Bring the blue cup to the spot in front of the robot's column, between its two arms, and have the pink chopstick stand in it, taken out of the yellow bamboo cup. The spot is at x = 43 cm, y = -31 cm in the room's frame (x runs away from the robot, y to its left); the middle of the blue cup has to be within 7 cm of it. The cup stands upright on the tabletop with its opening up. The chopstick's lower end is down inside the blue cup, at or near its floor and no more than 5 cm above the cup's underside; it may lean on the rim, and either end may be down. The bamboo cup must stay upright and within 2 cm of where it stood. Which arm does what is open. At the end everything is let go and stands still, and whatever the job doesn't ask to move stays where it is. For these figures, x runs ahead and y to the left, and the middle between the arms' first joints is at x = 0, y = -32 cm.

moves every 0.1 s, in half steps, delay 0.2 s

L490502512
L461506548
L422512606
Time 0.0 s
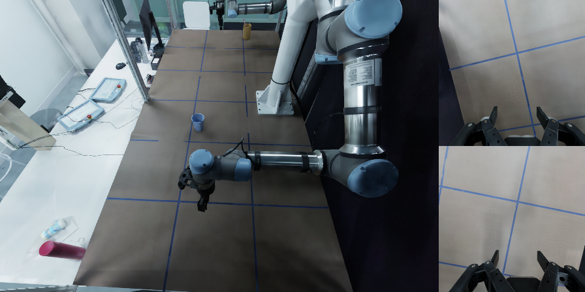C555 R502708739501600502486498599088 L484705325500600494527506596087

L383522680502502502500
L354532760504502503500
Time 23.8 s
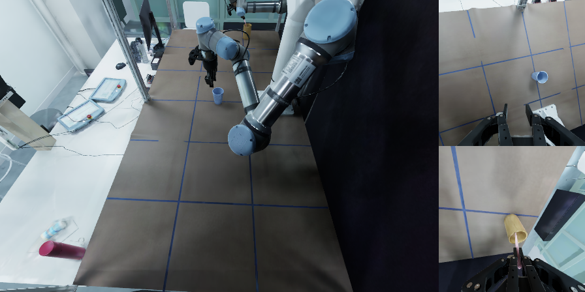C555 R560701775550580533481473594009 L489664475505599514528485595044

R488346488
R491376492
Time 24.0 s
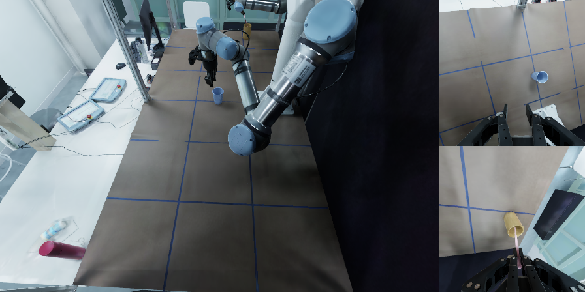C555 R558688774550580533481473594008 L489664475505599514528485595044

R493410495
R496446497
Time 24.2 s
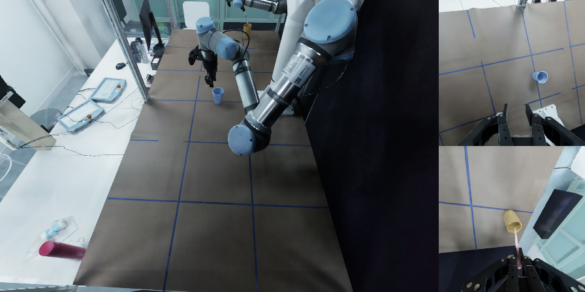C555 R558680773550580533481473594008 L489664475505599514528485595044

R498470498
R498484498
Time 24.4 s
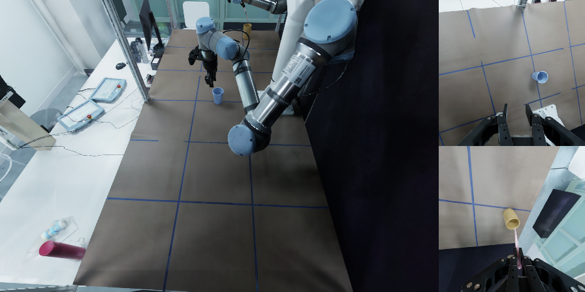C555 R557675773550580533481473594008 L489664475505599514528485595044

R498492500
R498496500
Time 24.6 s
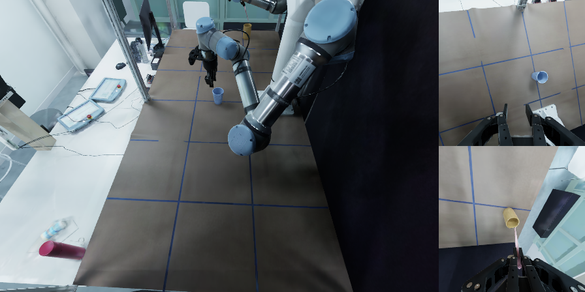C555 R557672773550580533481473594008 L489664475505599514528485595044

hold
hold
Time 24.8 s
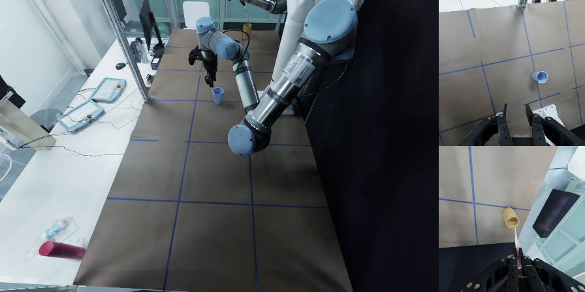C555 R557671772550580533481473594008 L489664475505599514528485595044

hold
hold
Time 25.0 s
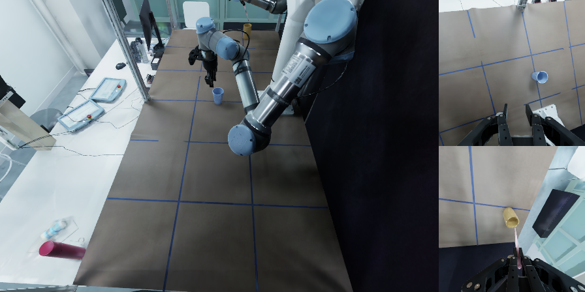C555 R557671772550580533481473594008 L489664475505599514528485595044

R485502495500500502492
R441506477501500508492
R375514447500500514492
R298524401498500524492
R321522409496500520492
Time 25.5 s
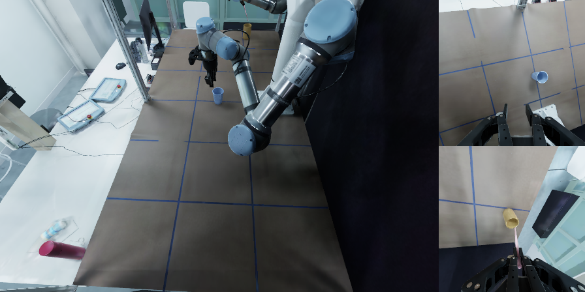C555 R556671772550580534481472594008 L489664475505599514528485595044

R265530357493500527492
R320524383493500519492
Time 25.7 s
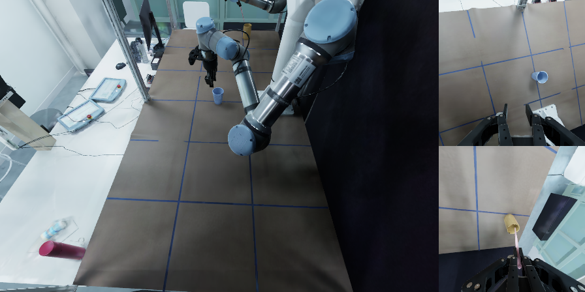C555 R545672767546582534482471594008 L489664475505599514528485595044

R265534316487502526492
R320528348489502518492
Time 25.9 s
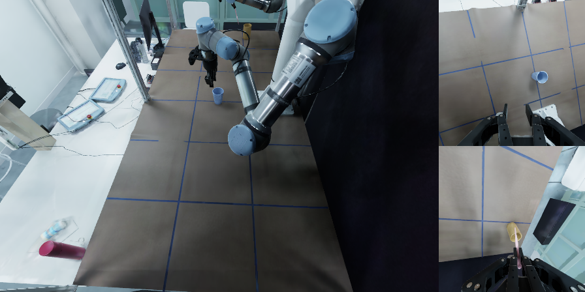C555 R532673760541585533483472594008 L489664475505599514528485595044

R268540264482502523492
R321532306485502518492
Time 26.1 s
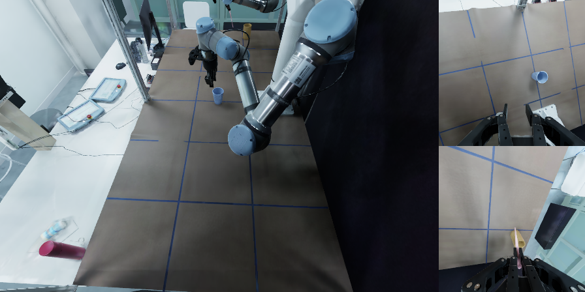C555 R519675752537587531485473595008 L489664475505599514528485595044

R368524349487502514492
R335532261481502515492
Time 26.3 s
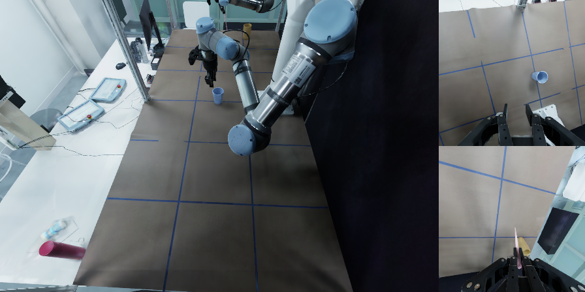C555 R507677740533590528486475596008 L489664475505599514528485595044

R374526307484502511492
R331536182473504514492
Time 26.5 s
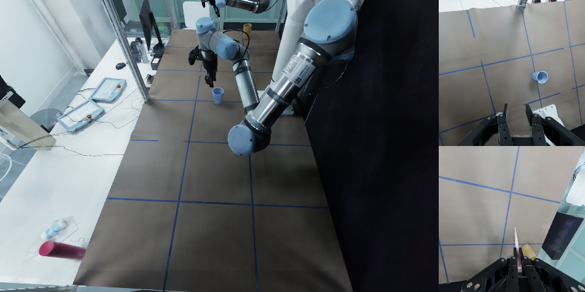C555 R497679729530592526487477597008 L489664475505599514528485595044

R370530237476504510492
R406522296481504507492
